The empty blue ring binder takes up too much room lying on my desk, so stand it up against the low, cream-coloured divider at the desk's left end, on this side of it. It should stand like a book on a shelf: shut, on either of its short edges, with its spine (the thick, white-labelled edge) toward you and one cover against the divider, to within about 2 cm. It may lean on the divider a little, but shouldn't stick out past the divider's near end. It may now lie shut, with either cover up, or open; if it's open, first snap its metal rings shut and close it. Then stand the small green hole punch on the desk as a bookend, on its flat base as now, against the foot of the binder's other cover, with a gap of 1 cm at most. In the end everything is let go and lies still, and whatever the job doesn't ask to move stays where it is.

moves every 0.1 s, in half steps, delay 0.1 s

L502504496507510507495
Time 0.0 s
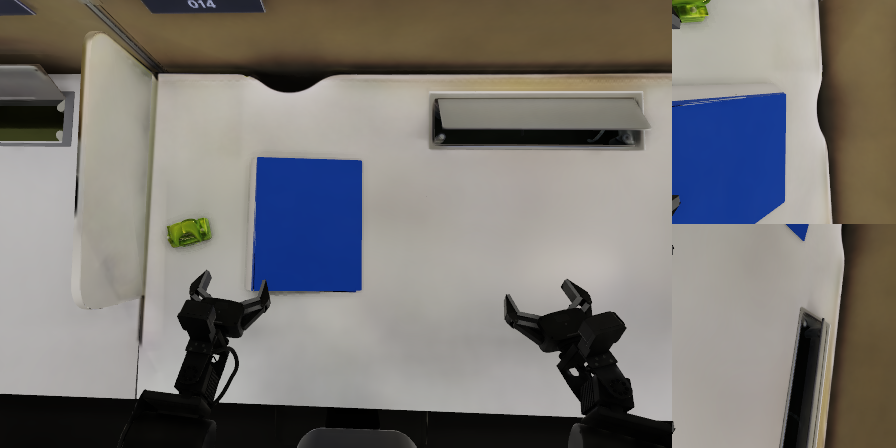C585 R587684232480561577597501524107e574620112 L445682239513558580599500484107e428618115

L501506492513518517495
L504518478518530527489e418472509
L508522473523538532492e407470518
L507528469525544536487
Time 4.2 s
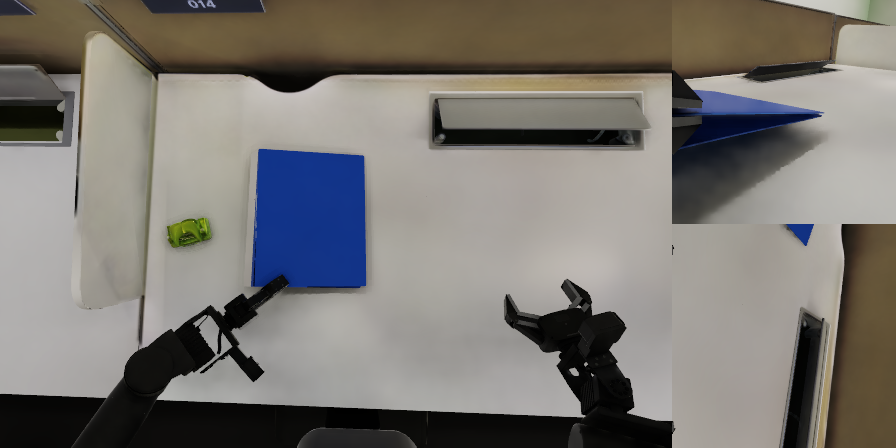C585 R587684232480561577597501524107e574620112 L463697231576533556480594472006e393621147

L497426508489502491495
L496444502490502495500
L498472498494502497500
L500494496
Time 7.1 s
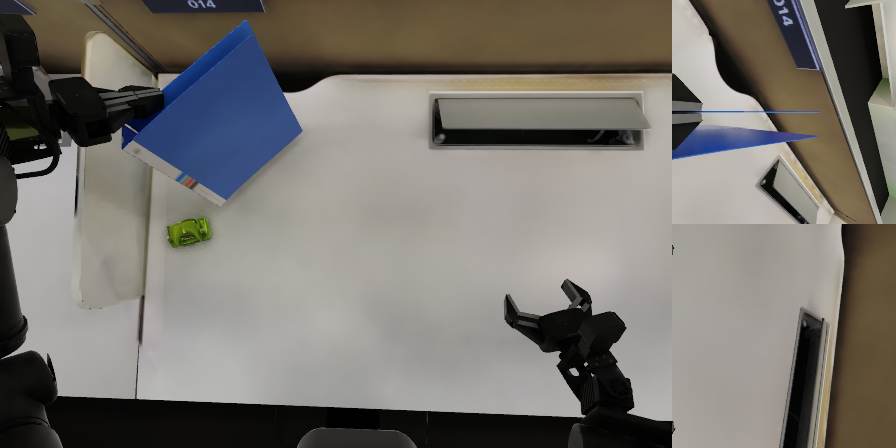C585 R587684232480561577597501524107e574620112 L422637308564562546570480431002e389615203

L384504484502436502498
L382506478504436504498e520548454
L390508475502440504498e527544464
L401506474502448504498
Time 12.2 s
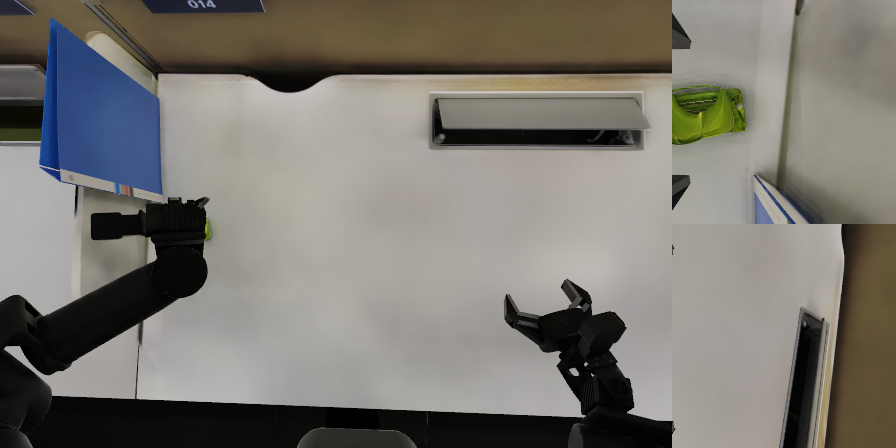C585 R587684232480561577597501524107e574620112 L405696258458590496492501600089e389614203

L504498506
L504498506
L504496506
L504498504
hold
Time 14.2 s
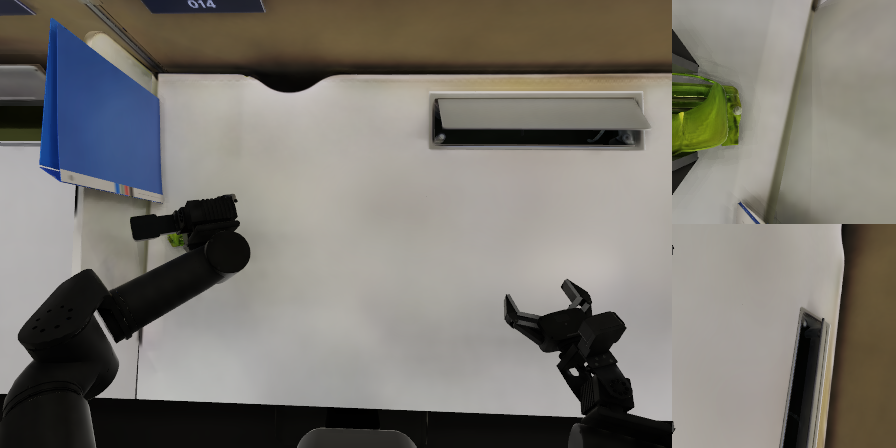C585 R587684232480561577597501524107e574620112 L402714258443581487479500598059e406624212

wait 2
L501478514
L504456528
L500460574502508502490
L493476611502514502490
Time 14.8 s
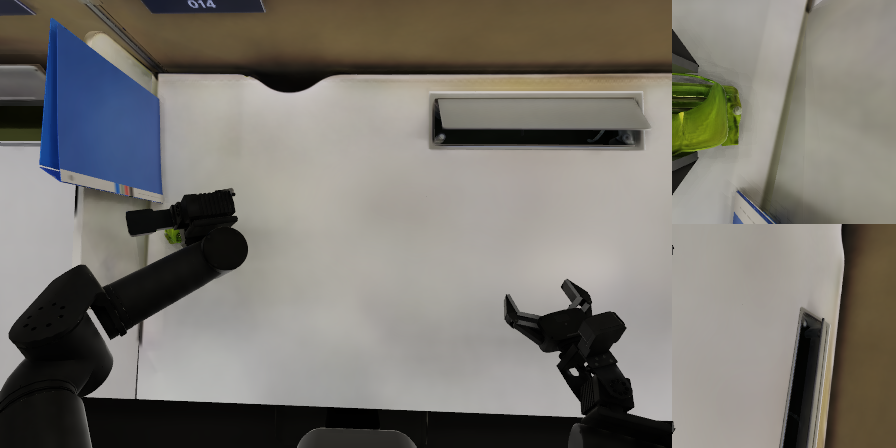C585 R587684232480561577597501524107e574620112 L402710262443581487480501598059e406622214

L494488621502512500490e547482556
L496492621504510500490e557484555
L494498599504510502490
L494508575502506500490
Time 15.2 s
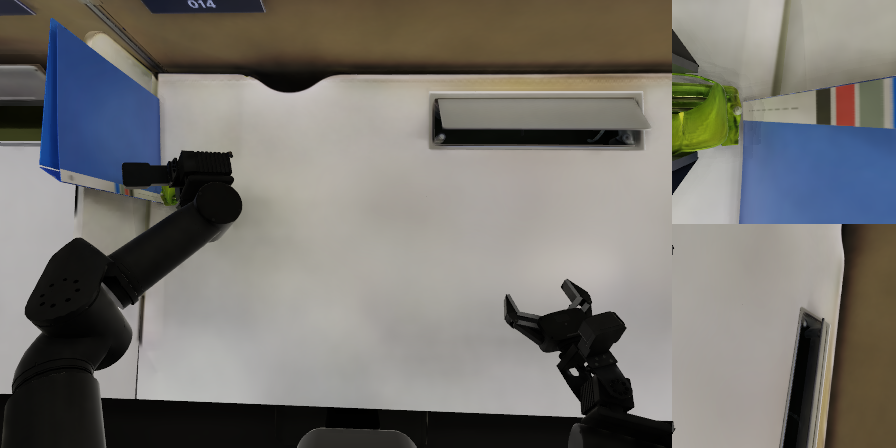C585 R587684232480561577597501524107e574620112 L400709284441581493489500599059e415620223

L490520551
L491524541
L498516520
L504500506
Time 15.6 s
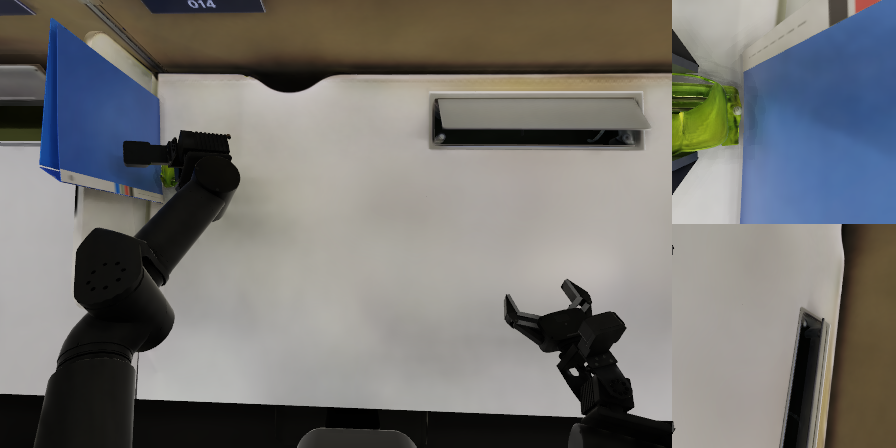C585 R587684232480561577597501524107e574620112 L398713294441581495491500600059e428621228

L502496504
L500498502
hold
L502498504
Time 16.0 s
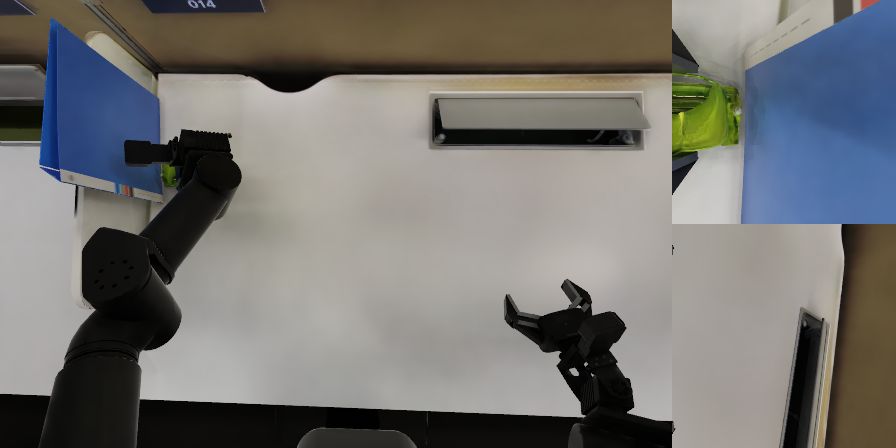C585 R587684232480561577597501524107e574620112 L398713294441581495491500600059e430621229

L502498504
hold
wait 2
L490502501
L478502500
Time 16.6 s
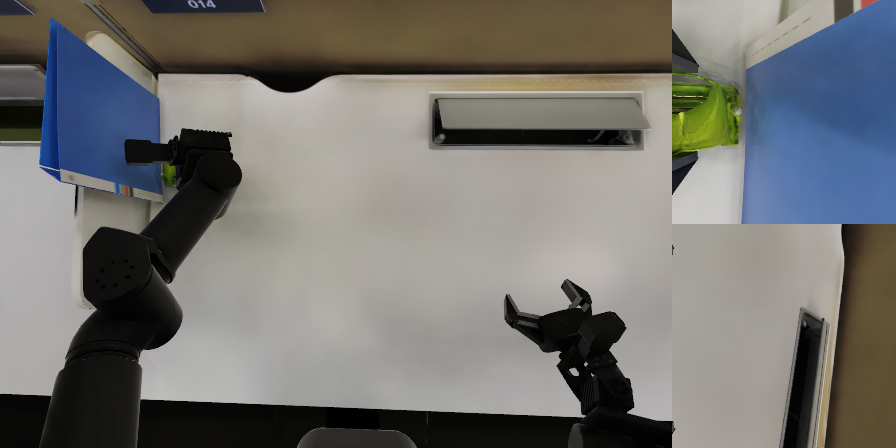C585 R587684232480561577597501524107e574620112 L398713294442581495491500600059e430621229

L472502498
L470502499
L482502500
L488500499
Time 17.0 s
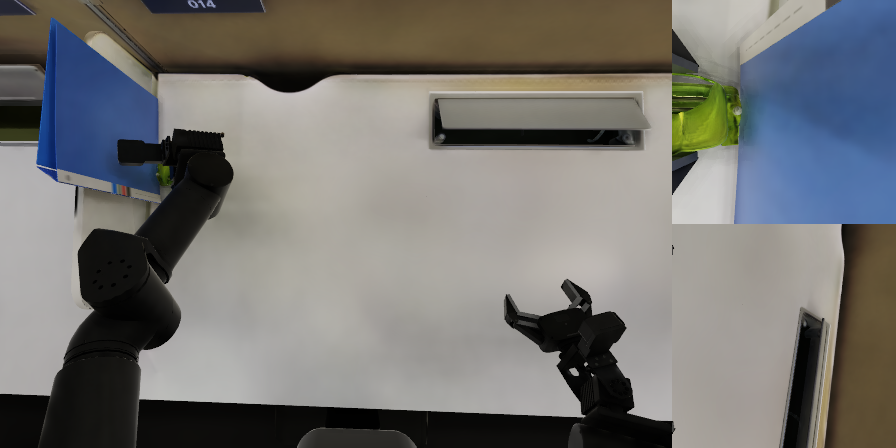C585 R587684232480561577597501524107e574620112 L395714294442581495491500600059e430621229

L488498497
L490498497
L490498497
L492498497
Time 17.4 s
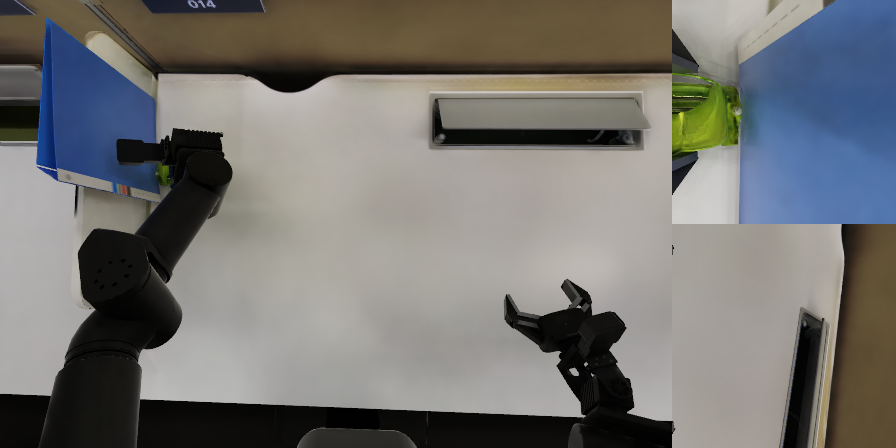C585 R587684232480561577597501524107e574620112 L394714295442581495491500600059e430621229

L492500497
L492500497
L494500497
L494500497
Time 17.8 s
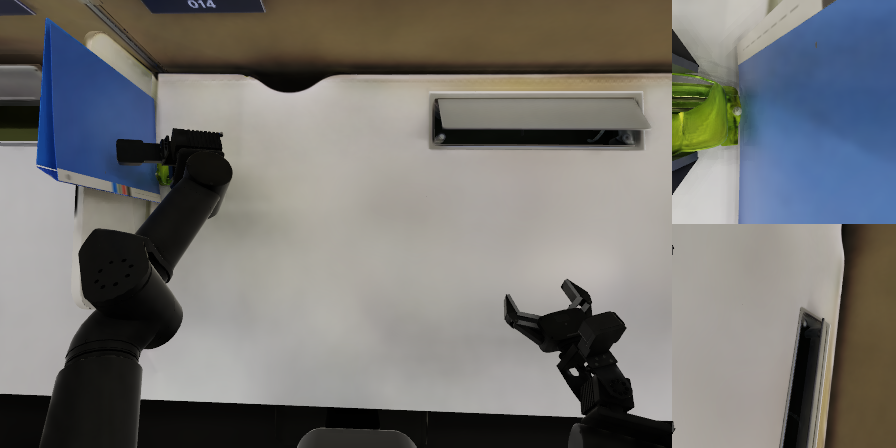C585 R587684232480561577597501524107e574620112 L394714295442581495491500600059e431621229

L494500497
L494500497
L494500497
L494500497
L494500497
L494500497
L494500497498500502519
L494500497498500502519
L496500498500500500516
L512502501500502498505
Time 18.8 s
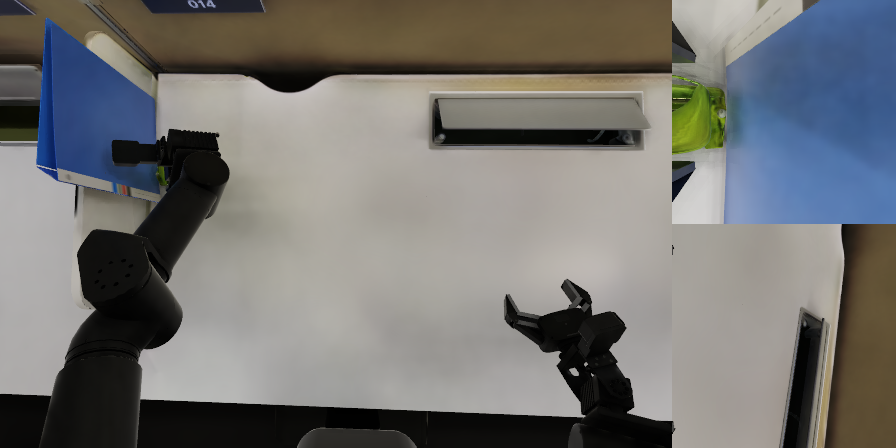C585 R587684232480561577597501524107e574620112 L392713294441581495490499600076e430621229

L508502499
L504502500
L504502502
L520478502
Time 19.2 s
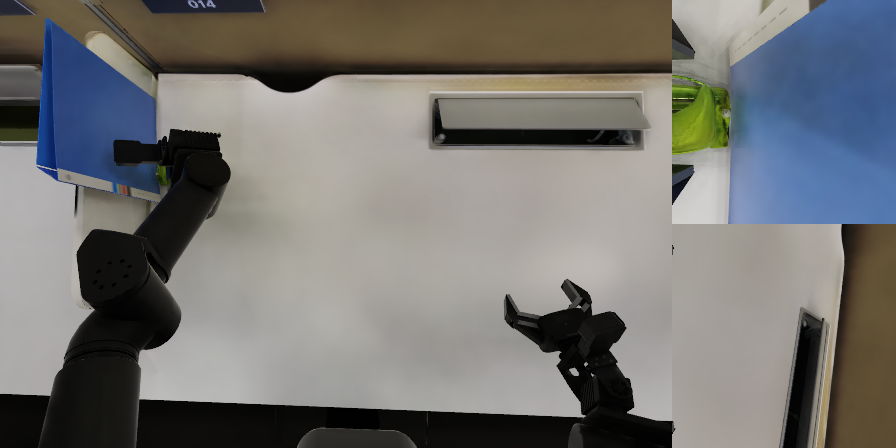C585 R587684232480561577597501524107e574620112 L393714294441581495491500600077e429621229

L536454503
L543438508502512500500
L543430506502520502500
L548424500501536506500
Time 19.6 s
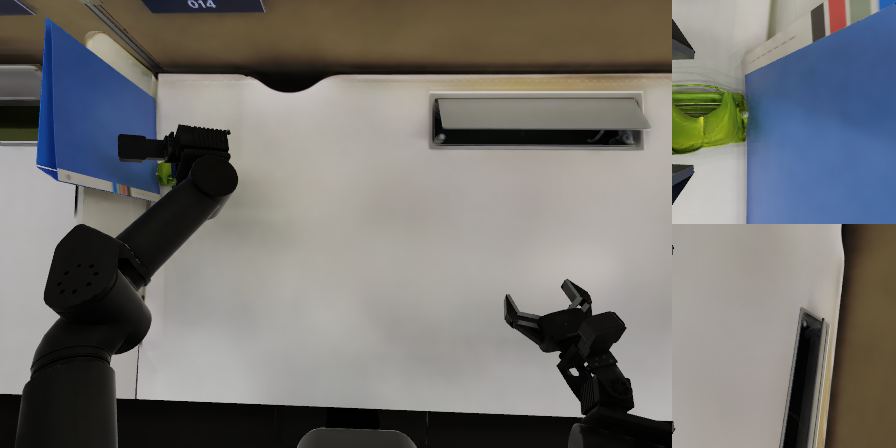C585 R587684232480561577597501524107e574620112 L400705294440580497495500600077e419617228

L550418496503550510500
L540434493502544506500
L526450494500532504500
L510472499500516504500
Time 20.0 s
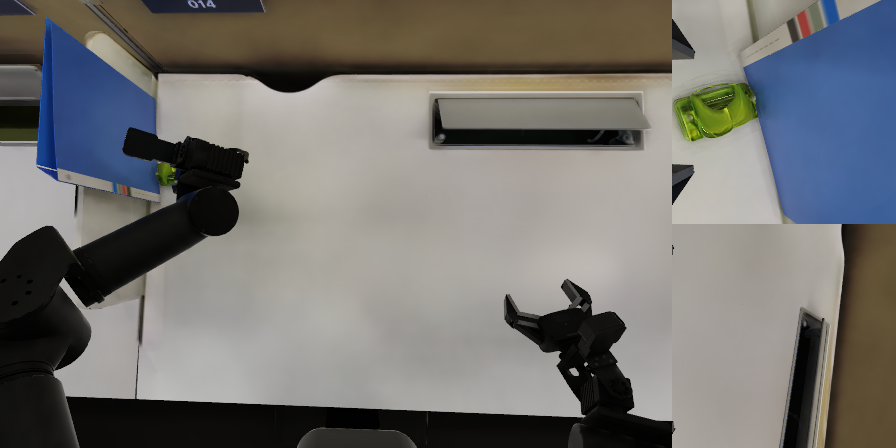C585 R587684232480561577597501524107e574620112 L409691293438577516524500597077e405610225

L502490502e497484508
L498498502e501490508
L501494508
L502494506
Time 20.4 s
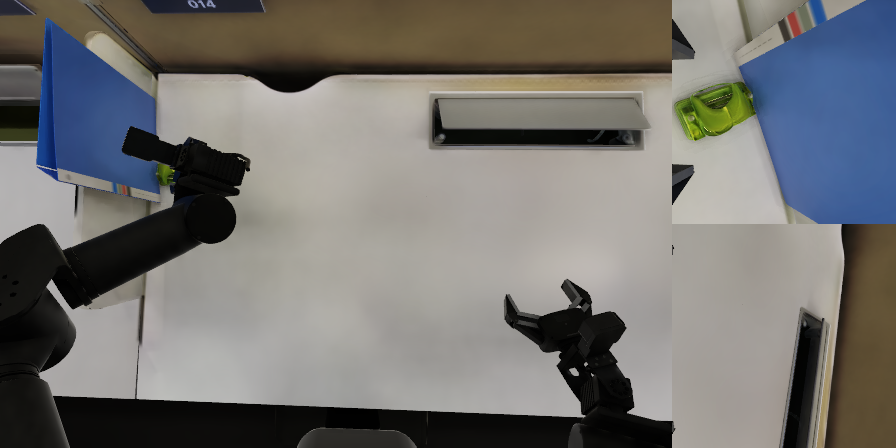C585 R587684232480561577597501524107e574620112 L410689292438576518528500596077e403607225

L500496504
L500498502
hold
hold
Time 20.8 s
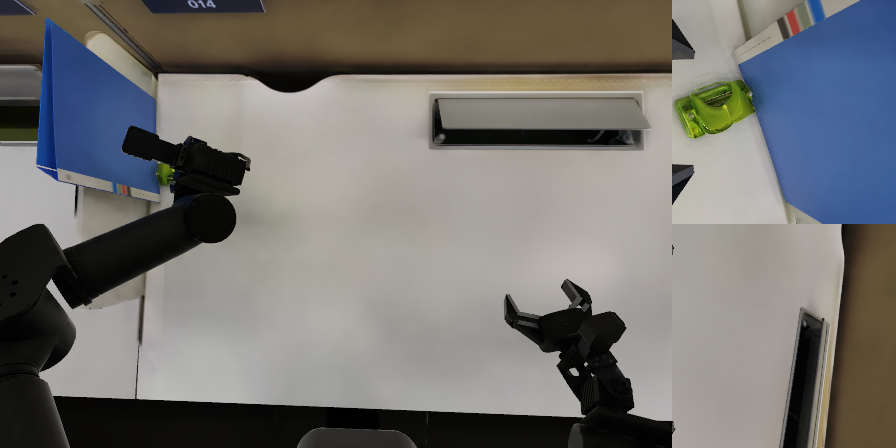C585 R587684232480561577597501524107e574620112 L410689293438576519529500596077e403607225

hold
hold
hold
hold
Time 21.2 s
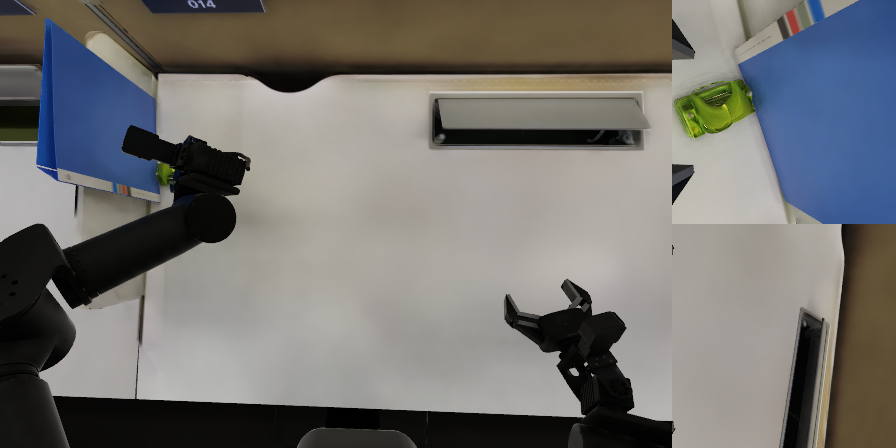C585 R587684232480561577597501524107e574620112 L410689293438576519529500596077e403607226

hold
hold
hold
hold
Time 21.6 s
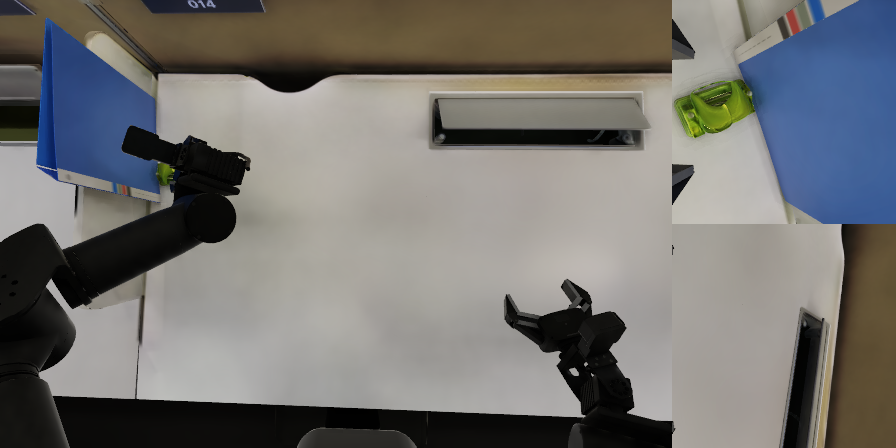C585 R587684232480561577597501524107e574620112 L410689293438576519529500596077e403607226

hold
hold
hold
hold
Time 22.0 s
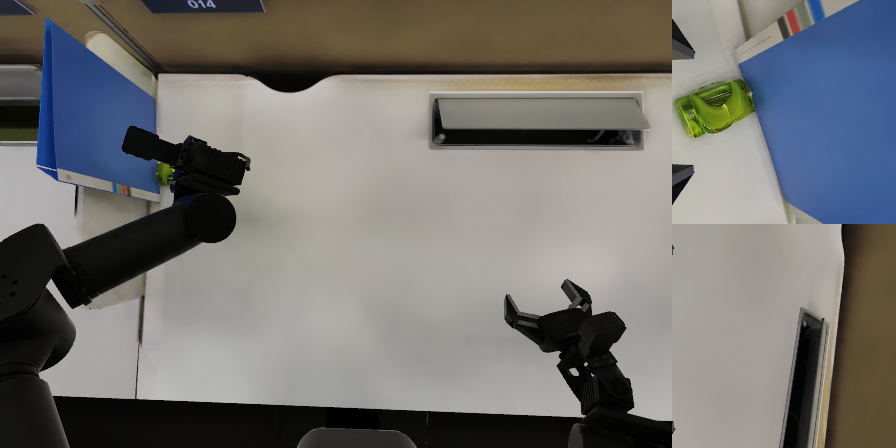C585 R587684232480561577597501524107e574620112 L410689293438576519529500596077e403607226

done
